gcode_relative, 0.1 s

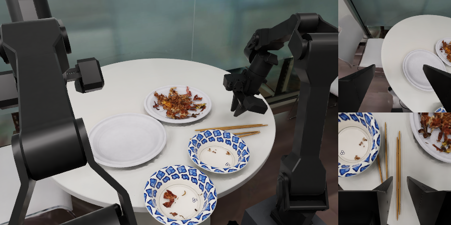R 336 -302 74, 11 31 -94, 95 -32 0, 25. L 353 198 273, 73 0 -68, -2 -100 -2, 86. Camera -172 189 558, 72 -36 -59, -45 -90 0

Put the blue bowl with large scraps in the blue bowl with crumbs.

T1 G91 G1 X0.1 Y0.0 Z5.2 A0.0 B0.0 C0.0 S25.5
